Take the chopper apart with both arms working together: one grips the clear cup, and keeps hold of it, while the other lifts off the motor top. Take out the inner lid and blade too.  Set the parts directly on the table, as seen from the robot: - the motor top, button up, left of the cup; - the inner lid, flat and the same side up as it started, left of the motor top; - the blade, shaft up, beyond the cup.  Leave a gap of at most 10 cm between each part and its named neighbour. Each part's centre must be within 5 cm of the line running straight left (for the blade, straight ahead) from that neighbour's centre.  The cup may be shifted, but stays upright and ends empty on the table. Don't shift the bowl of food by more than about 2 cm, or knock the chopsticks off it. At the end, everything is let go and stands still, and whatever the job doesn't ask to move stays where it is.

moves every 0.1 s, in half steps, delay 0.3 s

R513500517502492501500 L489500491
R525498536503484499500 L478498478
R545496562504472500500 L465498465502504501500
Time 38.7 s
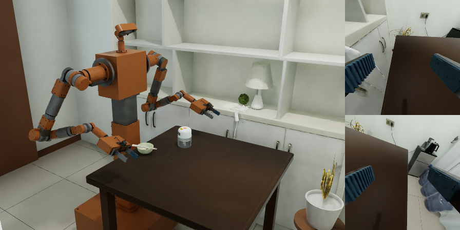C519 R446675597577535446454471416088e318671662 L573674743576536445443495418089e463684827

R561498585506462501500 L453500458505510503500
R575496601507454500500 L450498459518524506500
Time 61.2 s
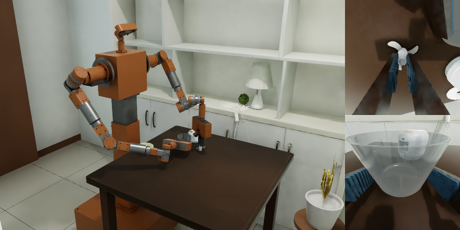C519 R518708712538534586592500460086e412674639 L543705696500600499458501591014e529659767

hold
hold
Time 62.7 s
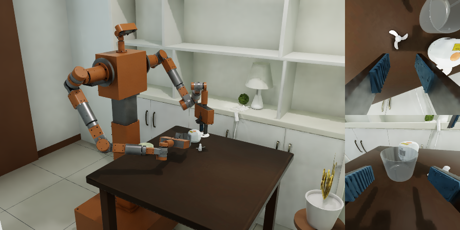C519 R513698699537533587592500461089e407673628 L548685702500600499459501591040e535653765

hold
hold
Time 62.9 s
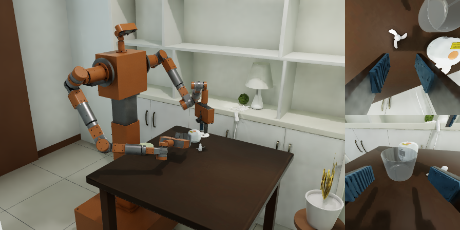C519 R513698698537533587592500461089e407673628 L548685702500600499459501591040e535653766

hold
hold
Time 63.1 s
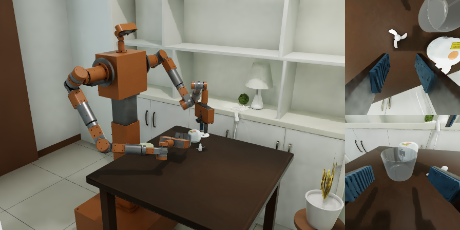C519 R513698698537533587592500461089e407673628 L548685702500600499459501591040e535653766

hold
hold
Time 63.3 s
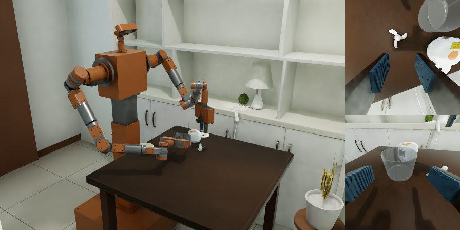C519 R513698698537533587592500461089e407673628 L548685702500600499459501591040e535653766

hold
hold
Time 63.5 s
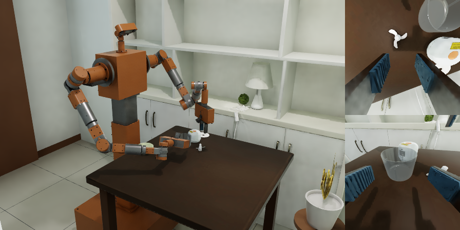C519 R513698698537533587592500461089e407673628 L548684702500600499459501591040e535653766

hold
hold
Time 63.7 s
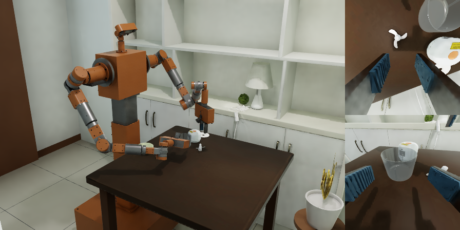C519 R513698698537533587592500461089e407673628 L548684702500600499459501591040e535653766

hold
hold
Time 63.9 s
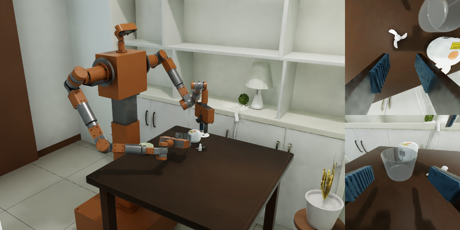C519 R513698698537533587592500461089e407673628 L548684702500600499459501591040e535653766

done
